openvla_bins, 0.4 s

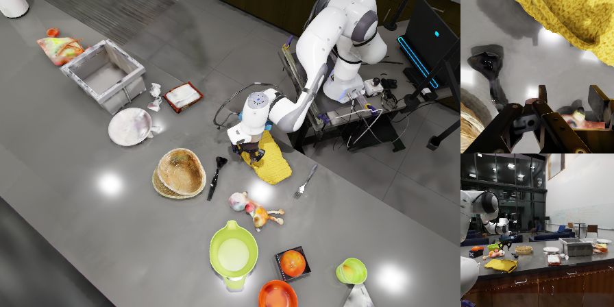R 65 26 1241, -8 59 81, 91 37 -18, 50. Camera 1235, -2 -45 -89

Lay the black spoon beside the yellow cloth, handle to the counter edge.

87 122 137 120 120 120 145
